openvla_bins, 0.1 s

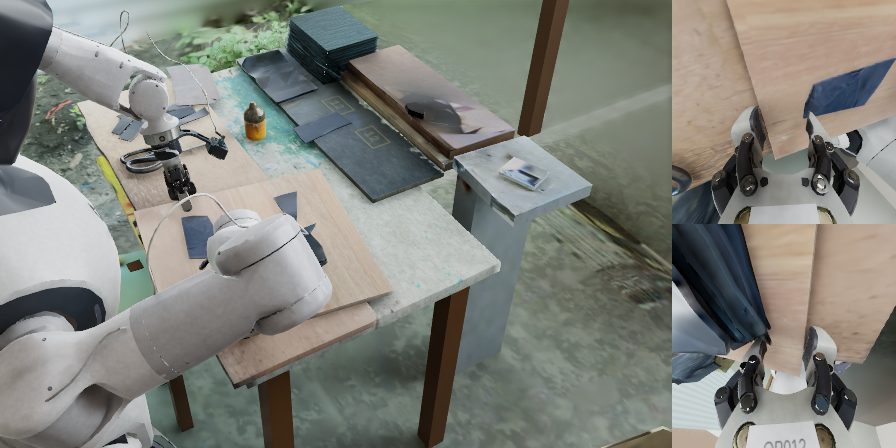R -169 175 1336, -10 56 82, 30 80 -51, 52. L -320 -46 1585, 23 87 43, 28 37 -89, 59. Camera 1035, 0 -75 -66

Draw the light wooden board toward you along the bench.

126 129 127 128 126 129 101 128 128 128 128 128 128 113
